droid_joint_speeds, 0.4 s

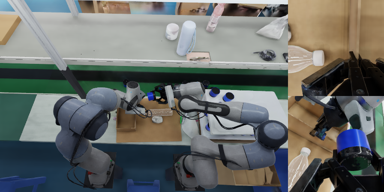R joints -87 61 92 -155 -19 164 74, 428 -47 233, 11 83 -55, 78 26 56, 60. L joints -21 7 -9 -146 -5 146 -28, 364 81 64, -14 -1 -99, -5 100 0, 5. Camera -101 7 1218, 47 1 -88, 3 -100 1

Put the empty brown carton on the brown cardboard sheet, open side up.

[0.00, 0.00, 0.00, 0.00, 0.00, 0.00, 0.00, 0.77, 0.00, 0.00, 0.00, 0.00, 0.00, 0.01, 0.00, 1.00]
